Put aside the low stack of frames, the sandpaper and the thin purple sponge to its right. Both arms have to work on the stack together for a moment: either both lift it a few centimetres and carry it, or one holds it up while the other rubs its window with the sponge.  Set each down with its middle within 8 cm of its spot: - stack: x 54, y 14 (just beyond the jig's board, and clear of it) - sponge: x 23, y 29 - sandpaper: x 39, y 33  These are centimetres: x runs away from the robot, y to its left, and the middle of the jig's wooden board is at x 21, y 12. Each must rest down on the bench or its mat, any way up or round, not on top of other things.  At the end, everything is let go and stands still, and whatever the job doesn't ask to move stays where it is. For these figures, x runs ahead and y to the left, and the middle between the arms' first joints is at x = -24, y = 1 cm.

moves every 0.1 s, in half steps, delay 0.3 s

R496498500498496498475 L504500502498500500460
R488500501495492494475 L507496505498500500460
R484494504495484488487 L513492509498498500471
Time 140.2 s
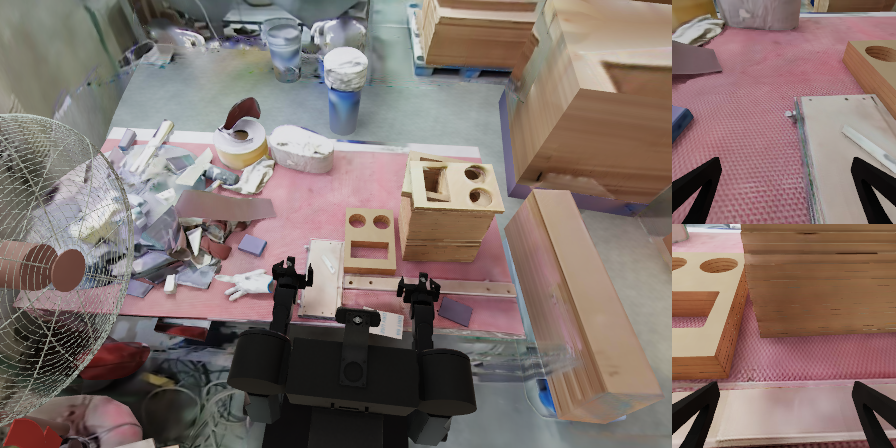C555 R580804405510540591600497491099e579797284 L469801418513538592599498486099e444798300

R477488508494478484500 L522488514498498500491
R471482513494474481500 L534484519498500500500
R467480513494470479500 L538486520496500500500
R465482512494468479500 L541486524492500499500
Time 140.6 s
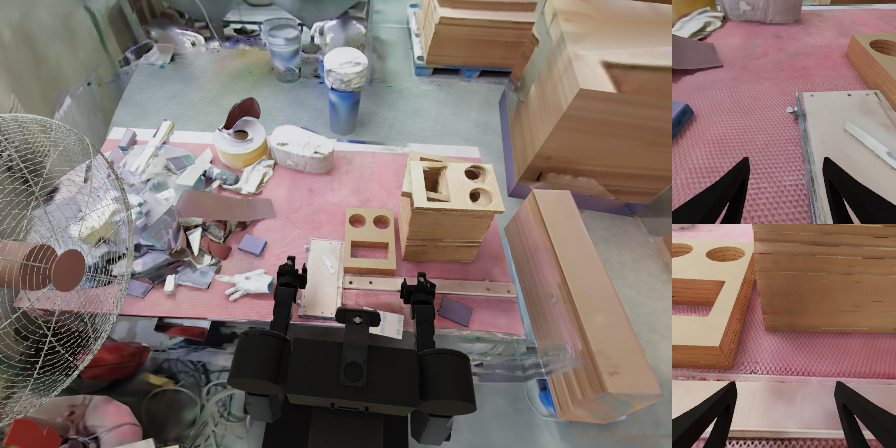C555 R578805404504544590600491500073e583796285 L470802418512541590599498487055e445798302

R469482511492470479500 L545488524490498499500
R467482511492470479500 L549486529492498501500
R465480514494470479500 L555488529490500501500e526498556
R465484510492470479500 L555490531488500501500e520494560
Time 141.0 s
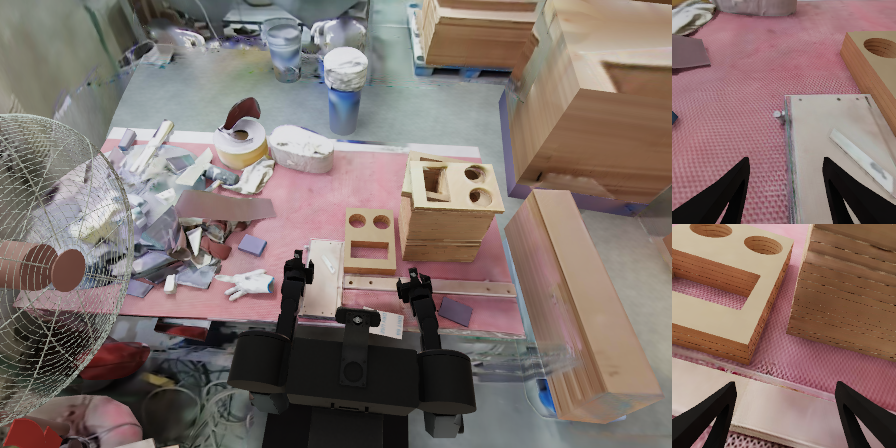C555 R572803406493551586595477522073e593794291 L476800422510548587599499489055e450799309

R465484510490470481500 L553488531488500503500
R465484510492470481500 L553490531488498501500
R467484511492470479500 L561492528490500499500
R467490509490468479500 L559496528488500501500e520486560
